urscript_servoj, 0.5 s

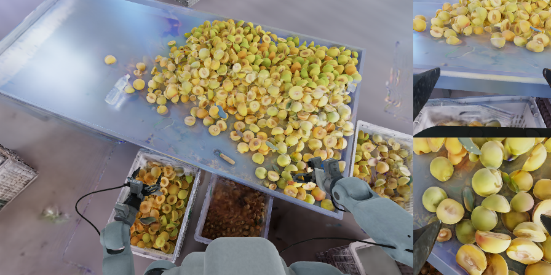R joints -57 -49 7 128 125 -18 -3, 418 -327 542, 53 16 -83, 28 -96 0, 101. L joints 97 -63 -73 -135 -39 36 27, 420 328 546, 93 -27 -25, -27 -96 1, 101. Camera 73 59 1528, 46 2 -89, 0 -100 -2
servoj([-1.0017, -0.8492, 0.1274, 2.2332, 2.1788, -0.3193, -0.0591]) # right
rq_move(0) # right
servoj([1.6993, -1.1050, -1.2739, -2.3543, -0.6825, 0.6306, 0.4685]) # left
rq_move(0) # left

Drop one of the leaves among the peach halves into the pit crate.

servoj([-1.1988, -0.8657, 0.3118, 2.1511, 2.2227, -0.4087, -0.0407]) # right
rq_move(161) # right
